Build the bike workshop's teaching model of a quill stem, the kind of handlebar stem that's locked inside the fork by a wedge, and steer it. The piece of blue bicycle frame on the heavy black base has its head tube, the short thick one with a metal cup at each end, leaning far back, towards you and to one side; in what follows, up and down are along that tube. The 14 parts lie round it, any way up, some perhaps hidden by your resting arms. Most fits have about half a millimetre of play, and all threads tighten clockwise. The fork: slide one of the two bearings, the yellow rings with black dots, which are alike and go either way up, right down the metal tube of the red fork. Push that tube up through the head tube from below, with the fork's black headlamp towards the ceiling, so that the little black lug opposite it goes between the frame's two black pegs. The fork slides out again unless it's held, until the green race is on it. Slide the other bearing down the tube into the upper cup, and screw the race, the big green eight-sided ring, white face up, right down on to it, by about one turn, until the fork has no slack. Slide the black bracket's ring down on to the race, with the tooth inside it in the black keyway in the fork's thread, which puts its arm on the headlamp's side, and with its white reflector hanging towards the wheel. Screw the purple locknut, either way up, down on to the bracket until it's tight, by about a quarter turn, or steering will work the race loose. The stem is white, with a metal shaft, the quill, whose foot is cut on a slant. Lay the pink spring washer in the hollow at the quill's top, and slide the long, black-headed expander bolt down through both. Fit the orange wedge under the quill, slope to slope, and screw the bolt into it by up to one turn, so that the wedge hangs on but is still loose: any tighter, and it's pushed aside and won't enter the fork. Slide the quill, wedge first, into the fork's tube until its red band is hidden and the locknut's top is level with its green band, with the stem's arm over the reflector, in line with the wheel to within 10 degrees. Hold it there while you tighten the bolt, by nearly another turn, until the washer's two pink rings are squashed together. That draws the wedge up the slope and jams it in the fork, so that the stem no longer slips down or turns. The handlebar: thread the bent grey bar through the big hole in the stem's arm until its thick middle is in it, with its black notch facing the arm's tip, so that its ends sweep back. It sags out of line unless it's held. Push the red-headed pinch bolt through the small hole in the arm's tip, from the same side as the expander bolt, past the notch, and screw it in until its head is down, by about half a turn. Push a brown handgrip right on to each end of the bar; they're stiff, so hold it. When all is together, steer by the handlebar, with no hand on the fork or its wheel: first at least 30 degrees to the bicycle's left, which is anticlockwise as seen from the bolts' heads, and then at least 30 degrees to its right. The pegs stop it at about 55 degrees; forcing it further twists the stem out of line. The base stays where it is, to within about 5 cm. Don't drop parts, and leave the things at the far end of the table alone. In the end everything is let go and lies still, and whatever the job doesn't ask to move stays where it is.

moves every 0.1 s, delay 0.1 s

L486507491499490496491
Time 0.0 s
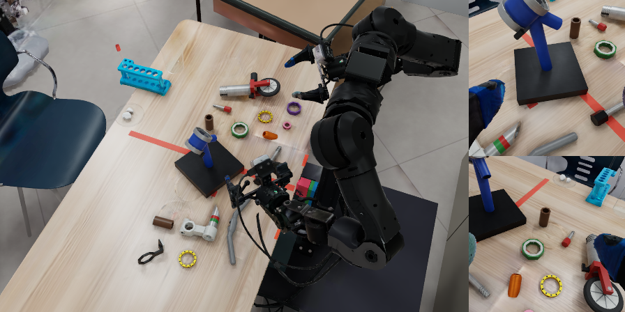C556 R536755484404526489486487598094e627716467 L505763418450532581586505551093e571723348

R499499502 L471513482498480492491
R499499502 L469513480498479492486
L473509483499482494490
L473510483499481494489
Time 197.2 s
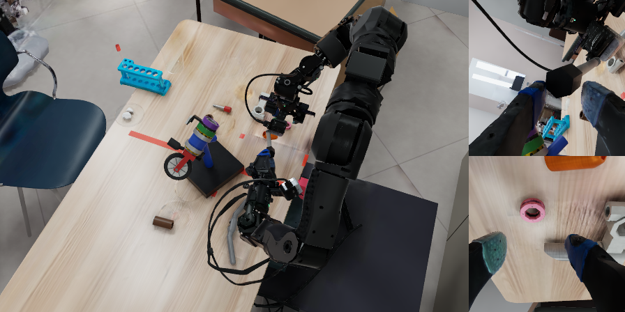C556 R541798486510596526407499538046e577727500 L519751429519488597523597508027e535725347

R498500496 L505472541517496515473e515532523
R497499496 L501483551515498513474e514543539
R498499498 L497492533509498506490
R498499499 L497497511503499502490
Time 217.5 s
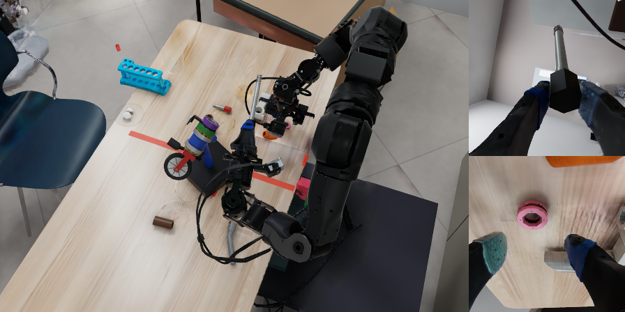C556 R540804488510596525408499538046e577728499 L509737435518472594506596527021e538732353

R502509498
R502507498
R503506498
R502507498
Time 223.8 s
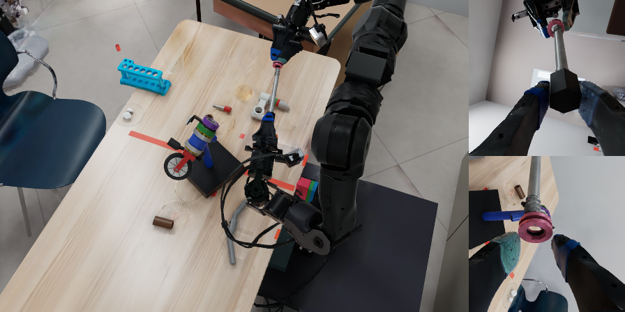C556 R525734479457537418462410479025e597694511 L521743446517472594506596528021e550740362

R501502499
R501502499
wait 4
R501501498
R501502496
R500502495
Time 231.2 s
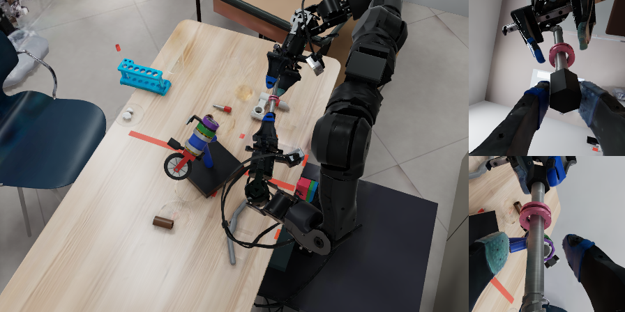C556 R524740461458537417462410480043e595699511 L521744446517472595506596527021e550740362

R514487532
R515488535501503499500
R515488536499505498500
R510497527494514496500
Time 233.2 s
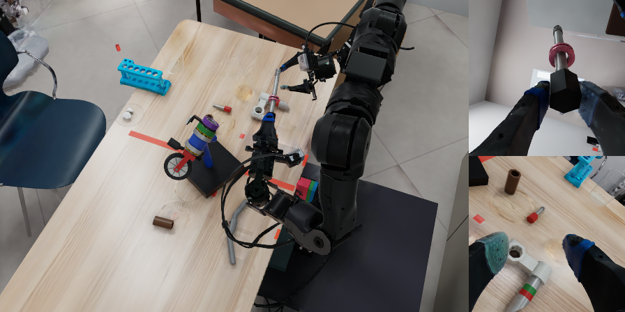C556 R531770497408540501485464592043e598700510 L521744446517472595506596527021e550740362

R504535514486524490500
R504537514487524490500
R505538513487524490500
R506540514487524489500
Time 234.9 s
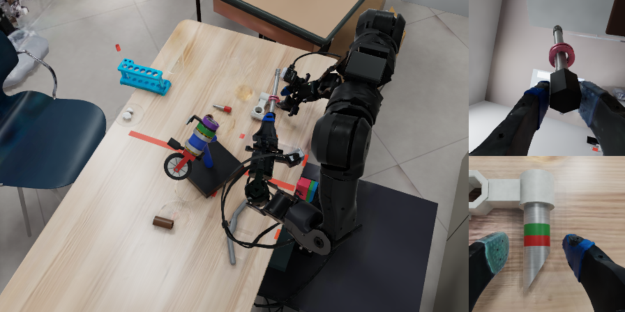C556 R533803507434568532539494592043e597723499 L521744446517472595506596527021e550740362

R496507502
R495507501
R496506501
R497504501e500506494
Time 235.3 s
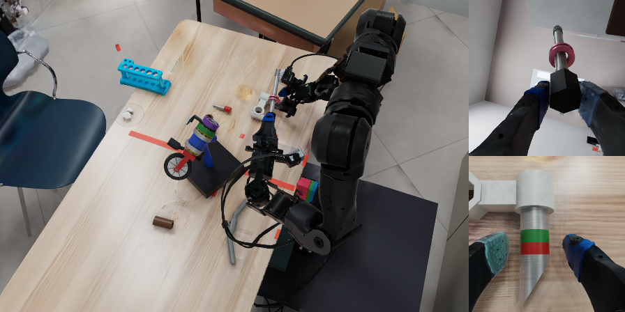C556 R532806508434568533539493592043e596725498 L521744446517472595506596527021e550740362

R497504501e500506494
R498505502
R499505501
R499502500
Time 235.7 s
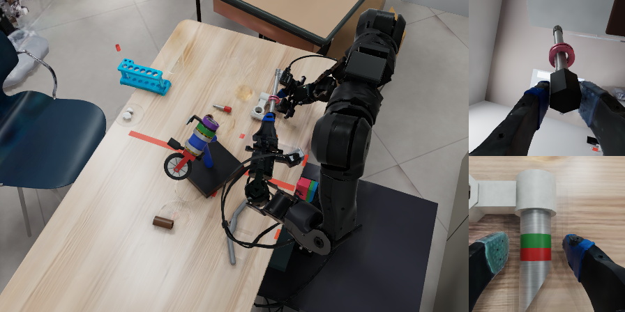C556 R531808508434568532538493592043e596727496 L521744446517472595506596527021e550740362

R498499501500500501460
R498499500500500501460
R498499501500500501472
R498499501500500501477
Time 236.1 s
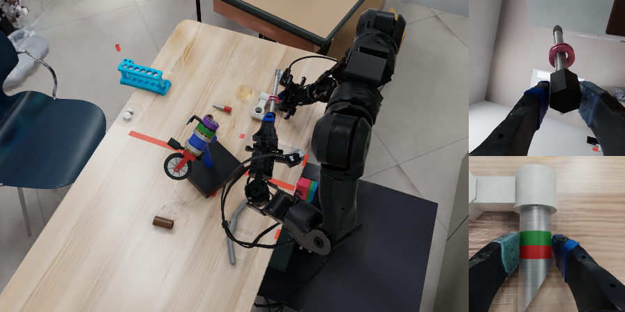C556 R531808508434568532538494592024e596727496 L521744446517472595506596527021e550740362

R499499500500501500477
R499499500501501500477
hold
hold
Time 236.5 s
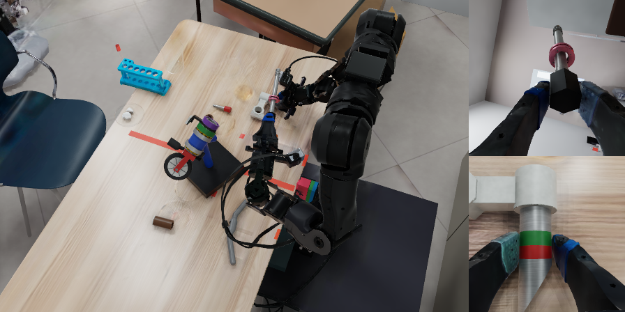C556 R531808508434568533539493592024e596727497 L521744446517472595506596527021e551740362

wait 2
R499483500501499501490 L491515494502496490490
R498466499502497501490 L483529488505492481490
R496463500510489505490 L493538500500487479490
R494471496516483508490 L507535514497483480490
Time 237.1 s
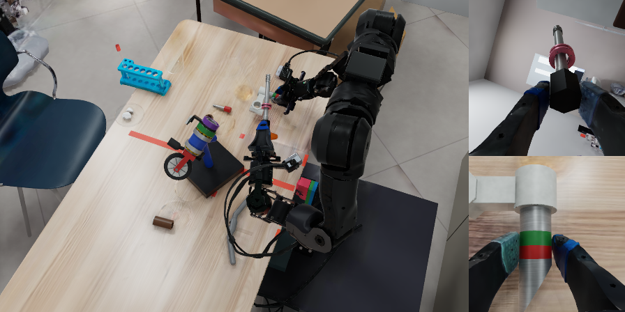C556 R529799509431565533535490593024e597723499 L517750444504466594519593533021e552741364

R495476492518480508490 L512518511499490487490e528503515
R496476492519479508490 L508507503499498495490e516501510
R495475495521479508490 L498502498
R495476494521479508490
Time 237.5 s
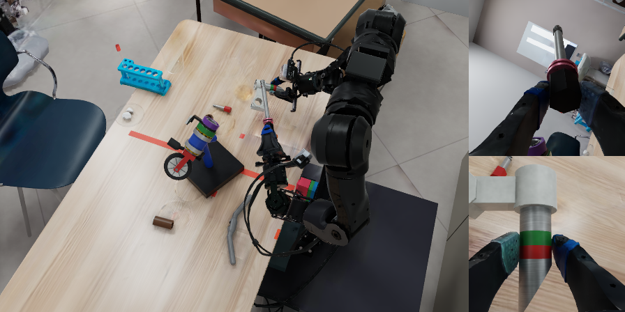C556 R526787506414544524508465593024e599718502 L520757447487469594528590534021e561742369

R495476495520479508490e505492503
R493474497521479509490e504492503
R495474499521480509490
R495475498521480508490 Le505501507
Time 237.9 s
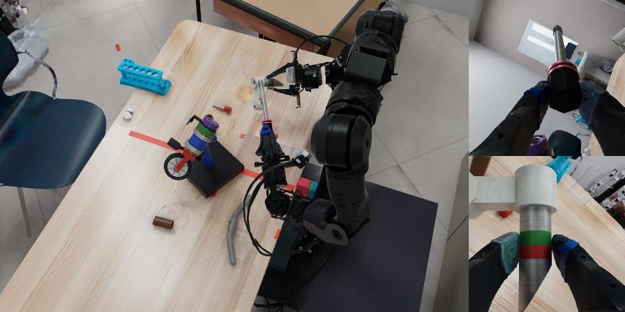C556 R523778503405529508489442581024e599716504 L520757447487469594528590534021e561742369

R494474498522479509490 Le506501508
R493474497522479509490
R494475497521480509490
R494474497521479509490e501494503
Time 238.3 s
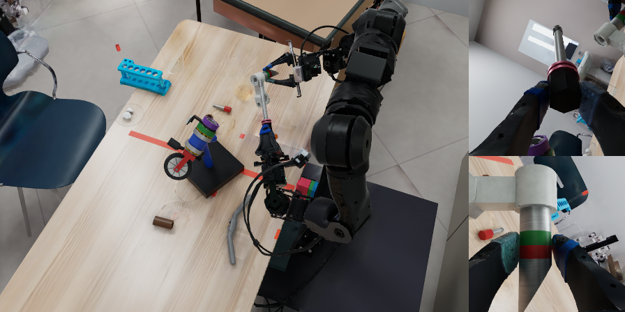C556 R519766501403516482477417551024e598711506 L519756447487468594528590534021e562742371

R494475497521479509490e501495502
R493474501521481510490
R494475499521480509490
R492472500521480510490
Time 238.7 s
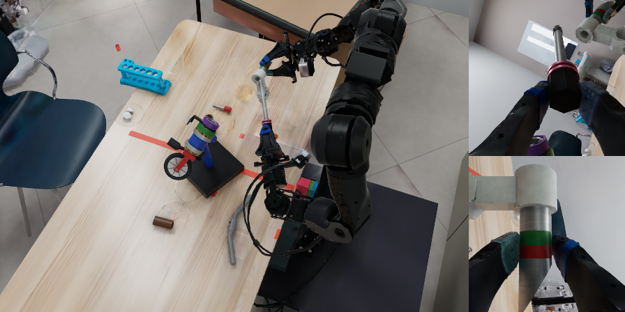C556 R517756498411513456478404517024e597709508 L520757447488469594528590534021e562742371

R492472499521480510490
R492472499521481510490
R492472499521480510490
R492472499521480510490e490505501
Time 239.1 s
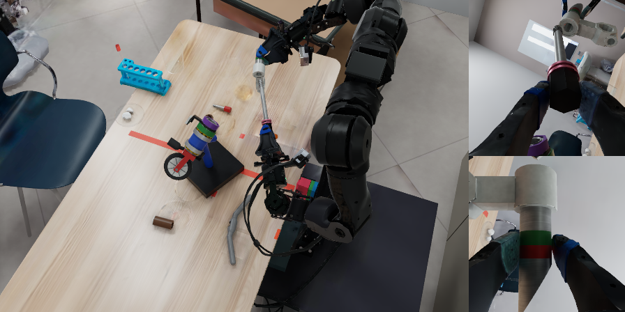C556 R514746496427518434492402482024e594707509 L520756447488469594528590534021e562742371

R494483492514487508490e496505499
R496492482507493506490 Le503501505
R500500484503496502490 Le503501505
R501500494
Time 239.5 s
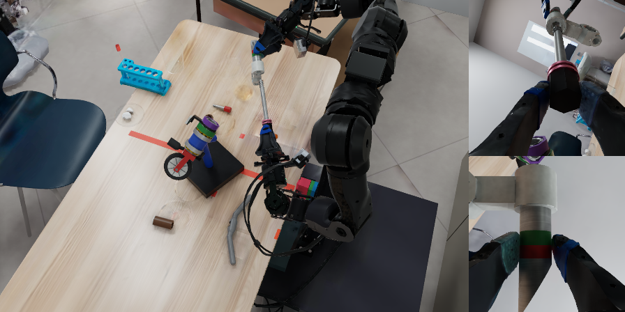C556 R512740491434522428504406467024e592708510 L520756447488469594528590534021e563742372

R501502500
hold
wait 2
R502502498
R503504496501499499490
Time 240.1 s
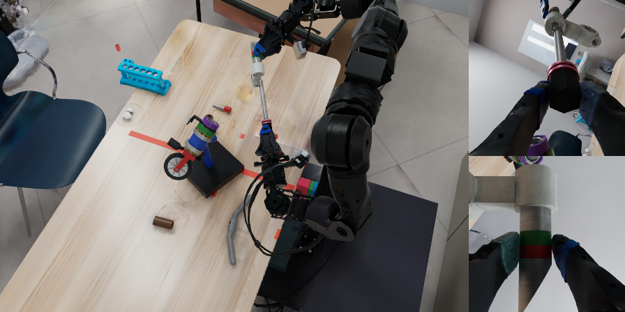C556 R512741491434522428504406467024e593708510 L519757447488469594528590534021e563742372

R504504496
R502502495
R501502494
R501502494
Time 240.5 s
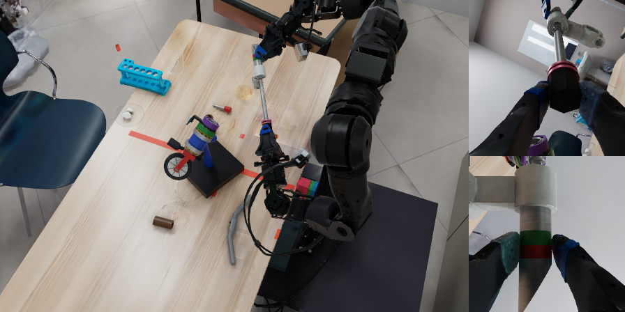C556 R513742489435523428504406467024e593708510 L520756447488469594528590534021e563742372

R501501497e502505498
Re502505498
hold
R500500498
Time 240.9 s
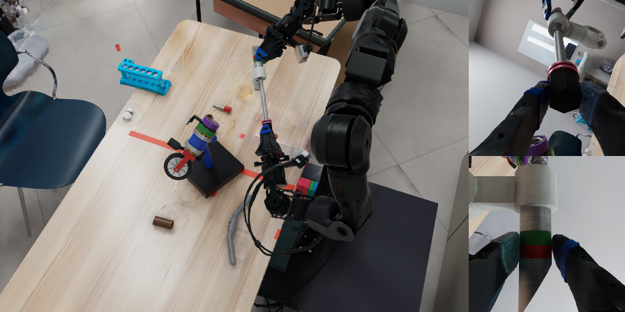C556 R513743489435524428503406466024e594708509 L520756447488469594528590534021e563742372

hold
hold
hold
hold
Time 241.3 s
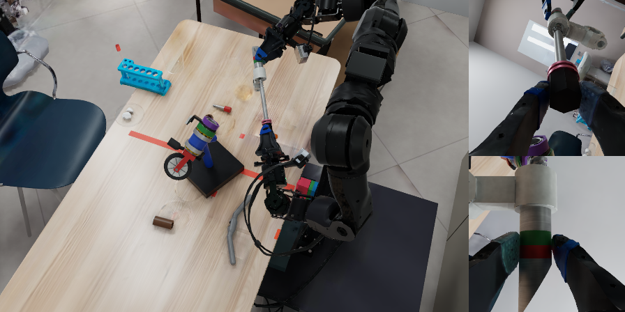C556 R513743489435524428503406466024e594709509 L520757447488469594528590534021e563742372

hold
R500499498
R501499496
R500500495
R500502496
R501502496
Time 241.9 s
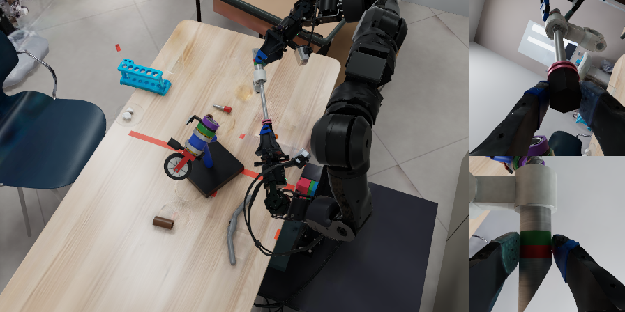C556 R513743486435523427504406467024e594709509 L519757447488469594528590534021e563742372

R502502495
R502503493e503506497
R503503491e504507496
R502502491
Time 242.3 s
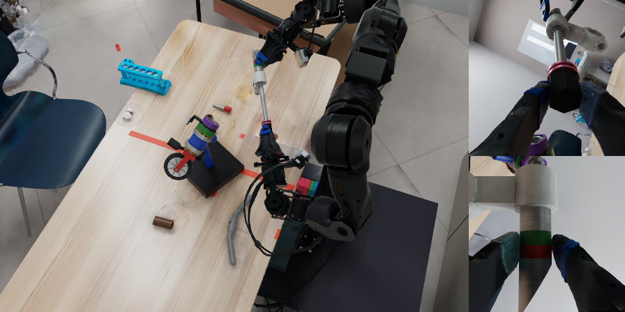C556 R514744485435524428503406466024e595709509 L520757447488469594528590533021e563742372

R501501494
R500502494
R500502495
R500502494
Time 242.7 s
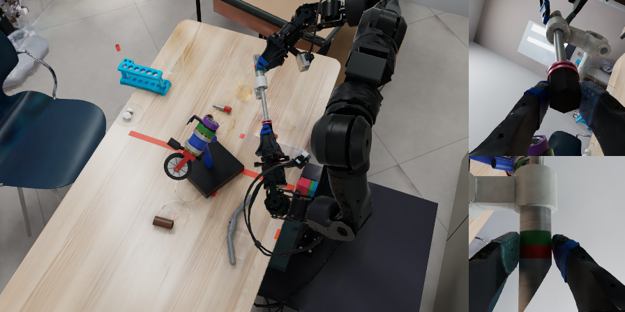C556 R514744482435524428503406466024e596710508 L520757447488469594528590534021e563742372

R501503491
R503503490
R500500500500500500490
R500500500 L501500502
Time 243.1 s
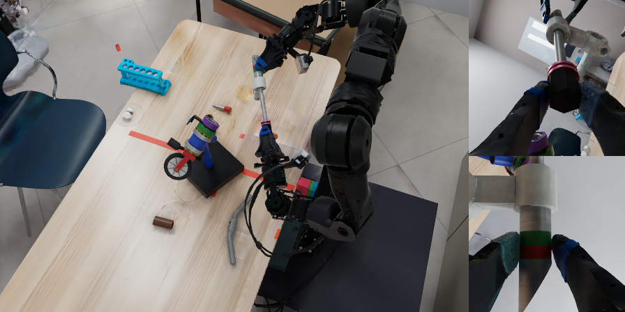C556 R513745482433523430503406466024e596710508 L519757447486469594528590534021e563742372

hold
R501501498
R501501498
R503501498500498500490
R505501497499496500490
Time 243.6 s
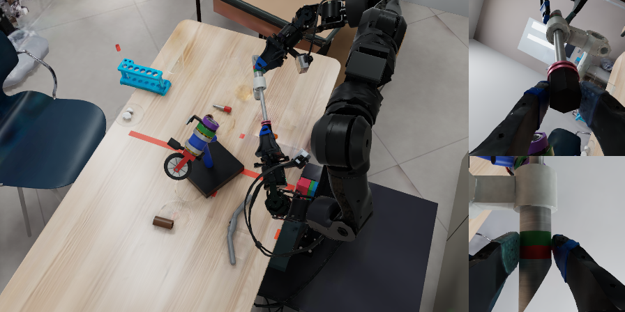C556 R513745482433524430503406466024e596710508 L519757447486469594528590534021e563742372

R505502497499497500490
R503503497
R503502496
R502501496
